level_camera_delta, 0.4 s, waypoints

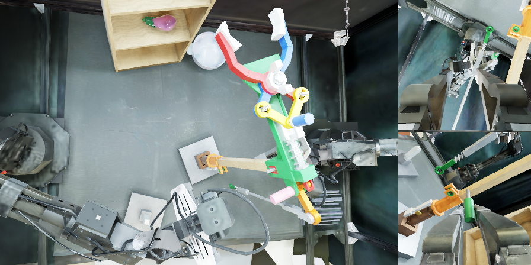R 316 619 -28, -98 7 -17, -14 -87 48, 12. L 197 537 -127, 87 48 11, -31 35 88, 32. Camera 850, 25 96 7, 97 -26 0

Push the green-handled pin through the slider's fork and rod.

R488540502501503491488 L519499522540491512501
